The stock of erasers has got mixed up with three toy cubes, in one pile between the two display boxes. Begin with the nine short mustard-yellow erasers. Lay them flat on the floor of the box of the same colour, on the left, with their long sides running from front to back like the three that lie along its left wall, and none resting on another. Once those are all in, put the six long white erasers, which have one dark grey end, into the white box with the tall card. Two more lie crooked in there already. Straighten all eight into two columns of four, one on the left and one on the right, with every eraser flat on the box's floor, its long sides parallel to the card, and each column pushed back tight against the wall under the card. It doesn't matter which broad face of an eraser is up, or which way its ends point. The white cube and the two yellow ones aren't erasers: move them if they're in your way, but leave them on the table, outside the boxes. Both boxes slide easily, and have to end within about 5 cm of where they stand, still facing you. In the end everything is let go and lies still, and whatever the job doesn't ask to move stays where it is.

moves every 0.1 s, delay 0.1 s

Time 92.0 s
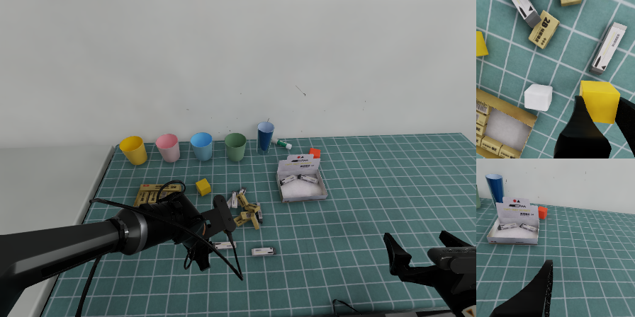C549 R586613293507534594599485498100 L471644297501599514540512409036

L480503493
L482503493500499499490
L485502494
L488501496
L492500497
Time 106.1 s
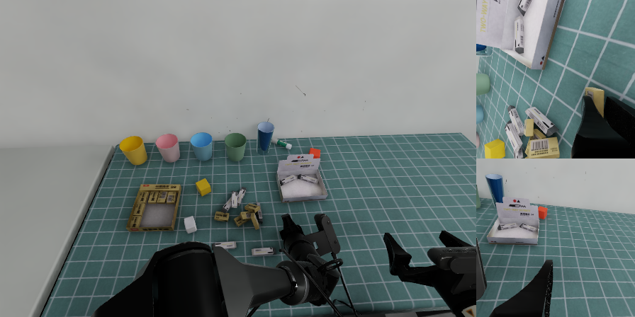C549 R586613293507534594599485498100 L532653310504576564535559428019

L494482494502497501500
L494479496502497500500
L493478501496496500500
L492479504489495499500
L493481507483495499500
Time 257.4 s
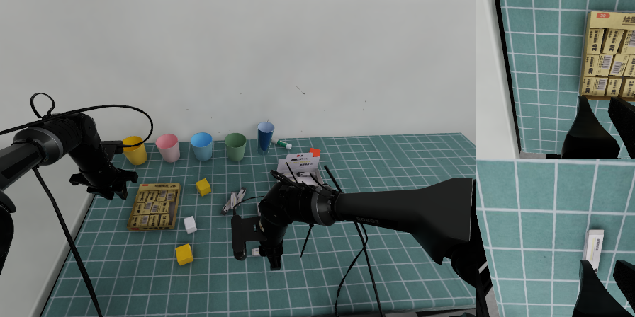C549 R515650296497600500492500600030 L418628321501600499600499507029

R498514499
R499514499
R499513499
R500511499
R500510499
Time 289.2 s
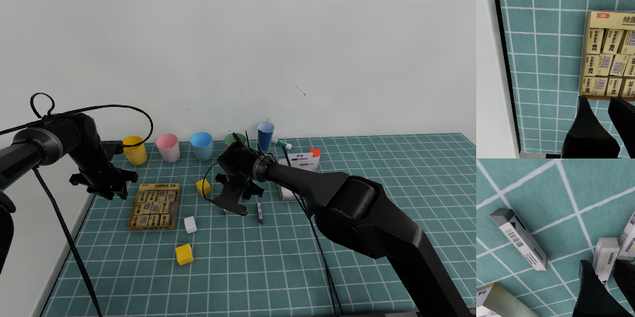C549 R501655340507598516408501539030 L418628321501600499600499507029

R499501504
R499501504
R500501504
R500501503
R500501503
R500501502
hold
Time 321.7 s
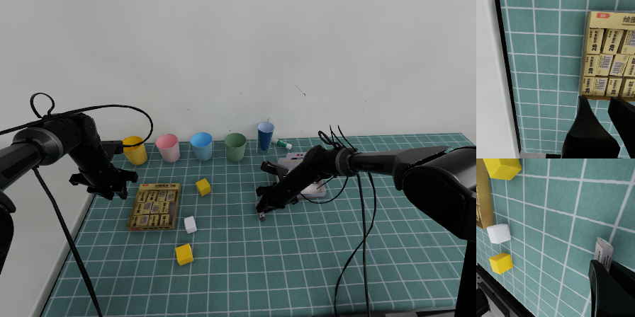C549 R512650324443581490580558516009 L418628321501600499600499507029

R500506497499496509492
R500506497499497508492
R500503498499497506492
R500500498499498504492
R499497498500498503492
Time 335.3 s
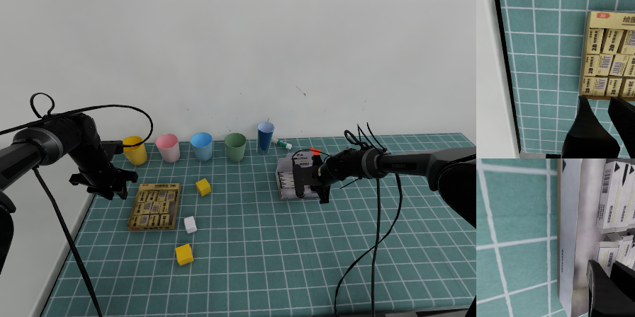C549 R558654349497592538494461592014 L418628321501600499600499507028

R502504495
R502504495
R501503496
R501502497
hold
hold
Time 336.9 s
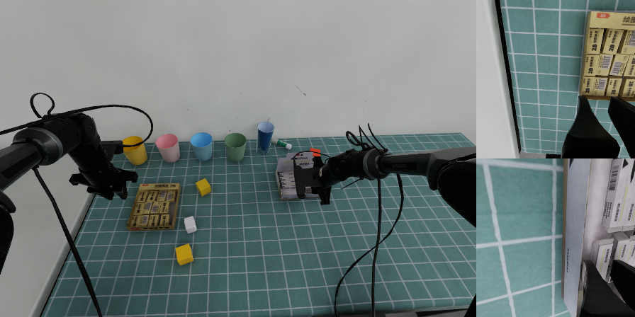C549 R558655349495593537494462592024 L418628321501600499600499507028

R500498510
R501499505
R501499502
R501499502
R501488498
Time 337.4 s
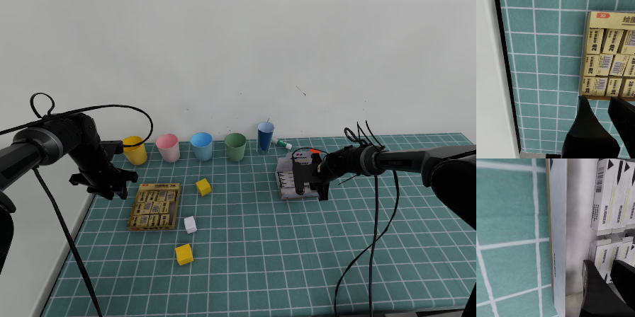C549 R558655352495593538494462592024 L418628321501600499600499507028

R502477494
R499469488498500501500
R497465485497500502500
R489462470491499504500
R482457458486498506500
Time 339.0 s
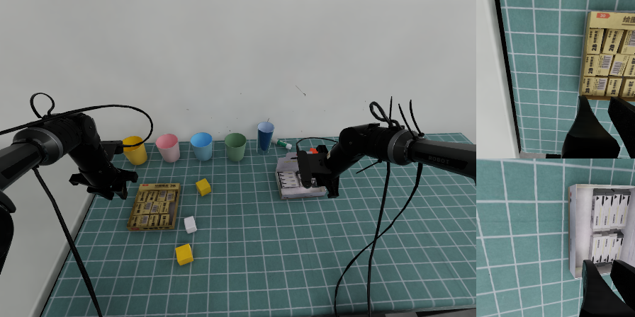C549 R553636340490596525495475597024 L418628321501600499600499507028

hold
hold
hold
hold
hold
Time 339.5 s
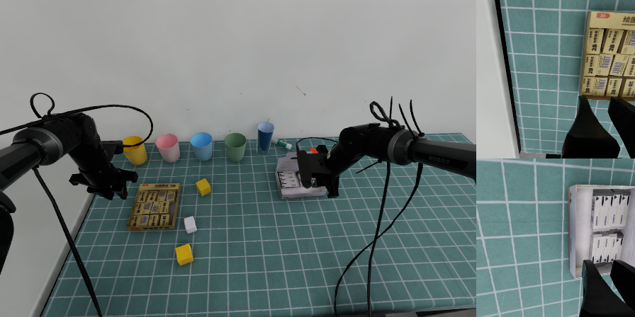C549 R553636340490596525495475597024 L418628321501600499600499507028

hold
hold
hold
hold
hold
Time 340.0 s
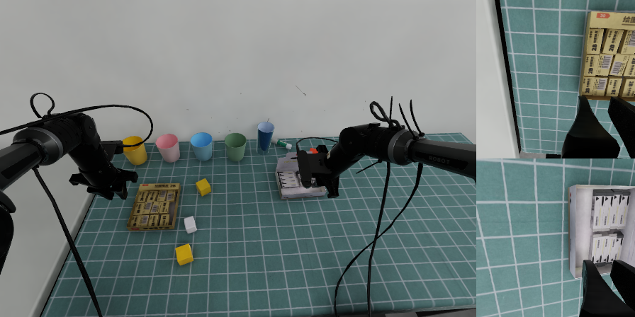C549 R553636340490596525495475597024 L418628321501600499600499507028

hold
hold
hold
hold
hold
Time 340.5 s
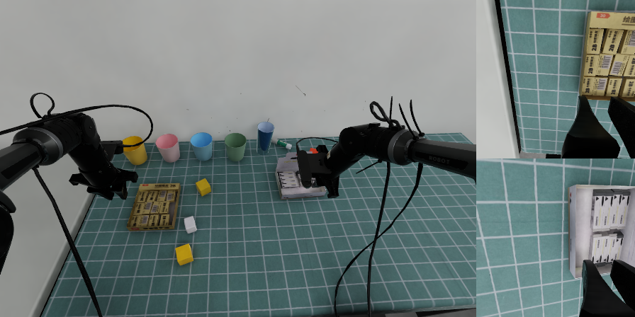C549 R553636340490596525495475597024 L418628321501600499600499507028

done
